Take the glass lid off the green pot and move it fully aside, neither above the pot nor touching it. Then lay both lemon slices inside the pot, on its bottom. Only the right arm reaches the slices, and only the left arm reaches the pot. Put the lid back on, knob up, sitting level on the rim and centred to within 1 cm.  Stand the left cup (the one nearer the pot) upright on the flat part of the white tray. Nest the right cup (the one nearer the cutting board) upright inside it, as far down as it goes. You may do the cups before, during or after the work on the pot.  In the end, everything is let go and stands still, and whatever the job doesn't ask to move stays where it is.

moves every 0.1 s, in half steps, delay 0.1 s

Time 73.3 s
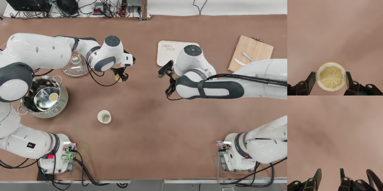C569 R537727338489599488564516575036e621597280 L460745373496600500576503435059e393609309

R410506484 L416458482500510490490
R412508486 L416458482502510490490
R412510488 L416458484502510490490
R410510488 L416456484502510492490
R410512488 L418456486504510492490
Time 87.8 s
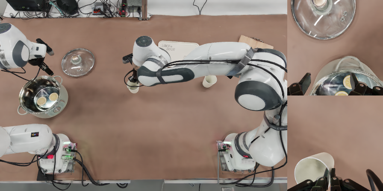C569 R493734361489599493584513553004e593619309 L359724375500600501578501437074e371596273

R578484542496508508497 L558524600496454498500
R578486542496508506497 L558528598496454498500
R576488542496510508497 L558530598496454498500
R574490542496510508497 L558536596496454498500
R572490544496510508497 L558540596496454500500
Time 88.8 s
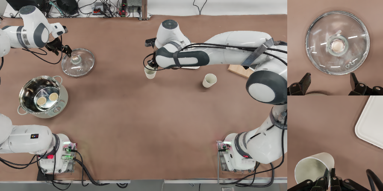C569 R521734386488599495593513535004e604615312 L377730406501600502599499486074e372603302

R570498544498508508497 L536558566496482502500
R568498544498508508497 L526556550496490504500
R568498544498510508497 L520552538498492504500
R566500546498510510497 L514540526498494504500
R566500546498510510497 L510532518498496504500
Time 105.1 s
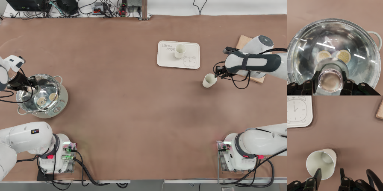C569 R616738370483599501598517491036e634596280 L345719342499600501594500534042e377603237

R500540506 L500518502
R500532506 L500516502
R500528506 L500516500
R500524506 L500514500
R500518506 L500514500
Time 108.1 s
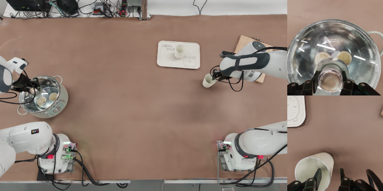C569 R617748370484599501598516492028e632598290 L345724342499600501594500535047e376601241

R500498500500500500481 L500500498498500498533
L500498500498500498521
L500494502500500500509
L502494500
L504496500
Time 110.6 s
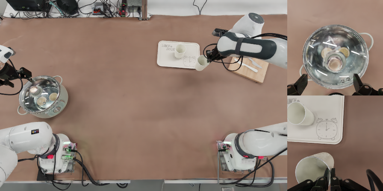C569 R597721389480598503598520500003e631597286 L344702342499600499594501535084e378605232

R444496588492494492497 L512494498
R442498588494494492497 L510494498
R442502590494494492497 L510496498
R460510568494496492497 L508498498
R464516564494498492497 L508502498
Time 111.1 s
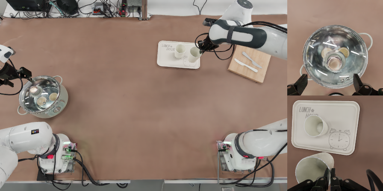C569 R586716402480598501598520506003e628600296 L344700342498600500594502535084e379606231

R470520560494498492497 L508506498
R470520558496500492497 L504506498
R480520546496500492497 L502506500
R482522542496502492497
R486522538494502492497
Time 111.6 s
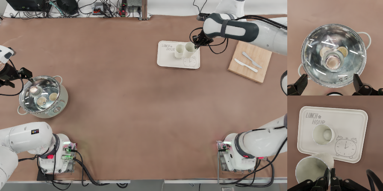C569 R580716409480598501598520509003e625603303 L346701342500600500594500535084e379606230

R486520536494502492497 L498500504
R486520536496502492497 L498500504
R488522534496502492497 L498500504
R490524532496502492497 L496500504
R492526530496504492497 L498500502
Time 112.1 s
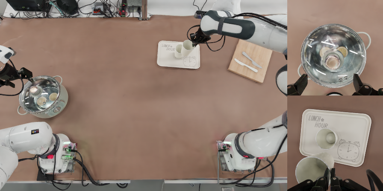C569 R577716413480598500598520510003e624605307 L346701342500600500594500535084e379606230

R492526530496504492497
R494526526496504492497
R498524522496504492497
R500524518494504492497
R502522516494504492497
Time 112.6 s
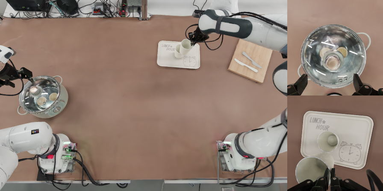C569 R575716415480598500598520510003e623606309 L346701342500600500594500535084e379606230

R504522516496504492497
R504522516496504492497
R502520514496502494497
R500516512
R502508508
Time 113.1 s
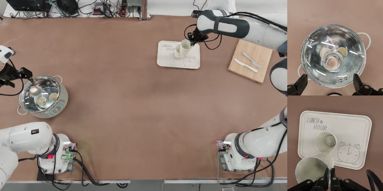C569 R575718416483599499598517508003e622608311 L345701342500600500594500535084e379606230

R504500504
R504496500
R504492496
R502494494
R500496492
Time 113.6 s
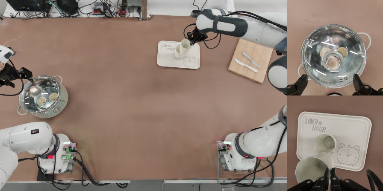C569 R575719418484599498598516508003e622609313 L345701342500600500594500535084e379606230

R502496492
R502496494
R504496494
R504496494
R504496494
R504498494
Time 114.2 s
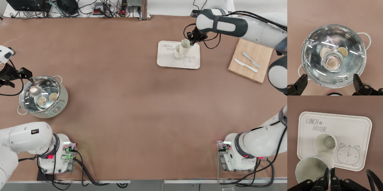C569 R575719418484599498598517508003e622609313 L345701342500600500594500535084e379606230

R504500494
R502502494
R502504496
hold
hold
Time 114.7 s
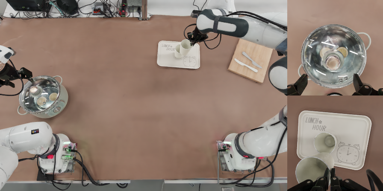C569 R575719417484599498598516508003e622609312 L345701342500600500594500535084e379606230

hold
R500500504
R500500504
R494504524
R490508544
R484512564
R478518582
R478526584
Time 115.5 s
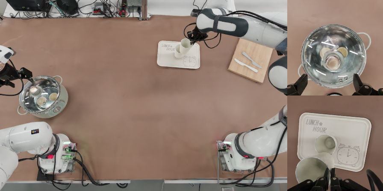C569 R575718419484599499598516508003e622610314 L345701342500600500594500535084e379606230

R478530578
R482540558
R486546540
R490550526
R492554520
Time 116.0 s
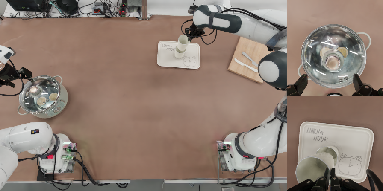C569 R573722428483599499598517508003e620615321 L345701342500600500594500535084e379606230

R492554520
R492556520
R492558518
R492560516
R492560514
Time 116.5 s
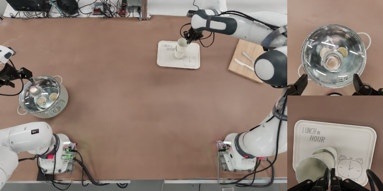C569 R573730428484599498598517507003e619618324 L345701342500600500594500535084e379606230

R492558510
R492546510
R492540508
R492538506
R492532506
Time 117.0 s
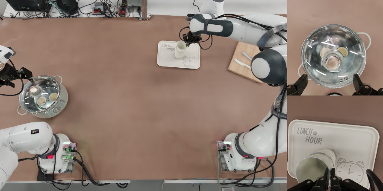C569 R573737429484599498598516507003e619621327 L345701342500600500594500535084e379606230

R492532504
R492534504
R492532504
R492532504
R492532506
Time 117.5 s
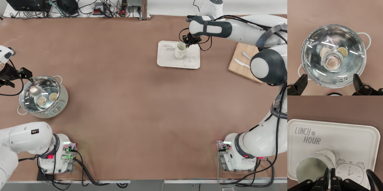C569 R573739428484599498598516506003e619621327 L345701342500600500594500535084e379606230

R490530506
R490530506
R490528506
R490526506
R490524506
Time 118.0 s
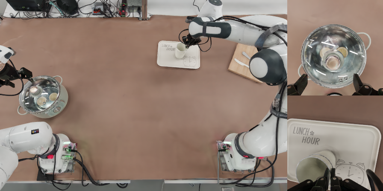C569 R573741428484599498598516506003e618622328 L345701342500600500594500535084e379606230

R490522506
R490518506
R492512506
R492512506
R492512506
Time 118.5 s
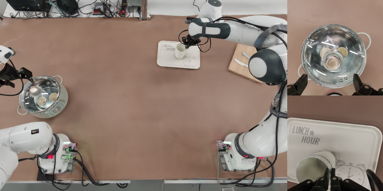C569 R573742428484599498598516508003e618623328 L345701342500600500594500535084e379606230

R492512506
R492506506
R492500506
R492500506500500500533
R492500506500500500533
R492500506500500500533
R494500506500500500520
R496500508500500500508
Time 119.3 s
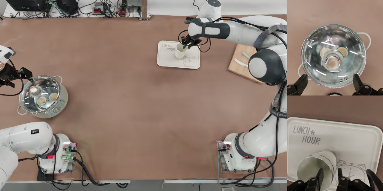C569 R573742428484599498598516508032e618623328 L345701342500600500594500535084e379606230

R498500508
R500500508
R500500504
hold
hold
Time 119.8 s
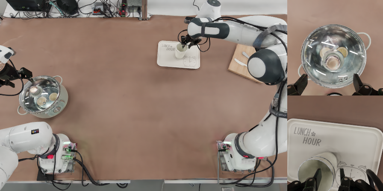C569 R572742429484599499598516508036e618623329 L345701342500600500594500535084e379606230

hold
hold
R500480496
R500462496
R502436492
R506416486
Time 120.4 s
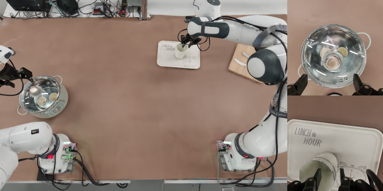C569 R572740430484599499598516509036e618622328 L345701342500600500594500535084e379606230

R514406468500502500540
R520404450500502500540
R526420432500504500540
R530440420498504500535
R530460418498504500522
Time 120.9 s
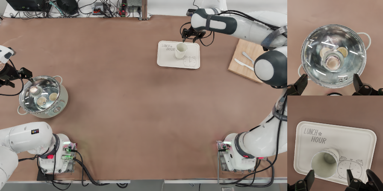C569 R573726428484599499598516510069e619617323 L345701342500600500594500535084e379606230

R528470424498504500509
R524478432
R520480442
R518482450
R514484458
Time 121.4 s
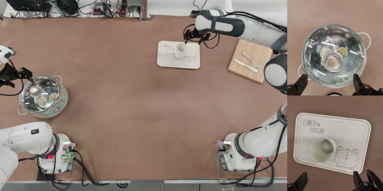C569 R576722420485599498598515510085e621611315 L345701342500600500594500535084e379606230

R514484462
R514484462
R514484462
R512486464
R510488468
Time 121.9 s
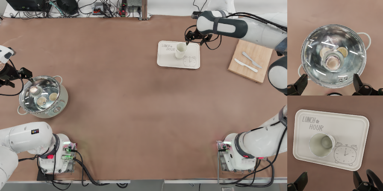C569 R578721416486599498598515510085e622609312 L345701342500600500594500535084e379606230

R508490472500504504500
R506492476500504504500
R506492478500504504500
R504494480500504504500
R502494484
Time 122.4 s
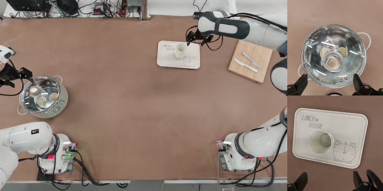C569 R579720415485599498599515509085e623607311 L345701342500600500594500535084e379606230

R498498488
R496500494
R494502500
R496504504
R496502506
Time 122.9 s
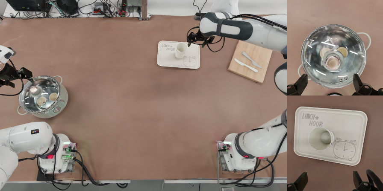C569 R579719412484599498598516508085e624606308 L345701342500600500594500535084e379606230

R498502506
R498502506
R498502506
R498502506
R498502506
R498502506
R498502506
R498502506
R498502506
R498502506
R498502504
hold
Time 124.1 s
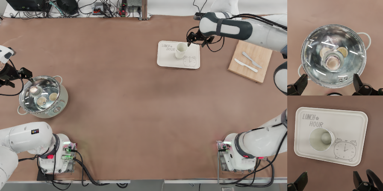C569 R579719413484599498598516508085e624606309 L345701342500600500594500535084e379606230

hold
hold
hold
hold
hold
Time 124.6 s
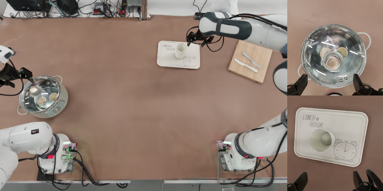C569 R578719413484599498598516508085e623607309 L345701342500600500594500535084e379606230

hold
hold
hold
hold
hold
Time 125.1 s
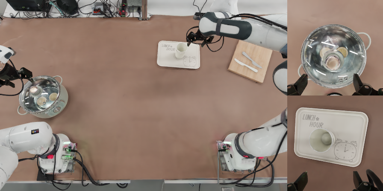C569 R578719413484599498598516508085e623607309 L345701342500600500594500535084e379606230

hold
hold
hold
hold
hold
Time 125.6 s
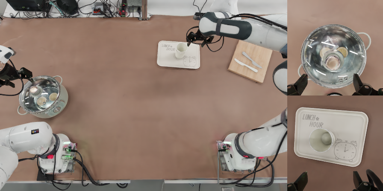C569 R578719413484599498598516508085e623607309 L345701342500600500594500535084e379606230

done
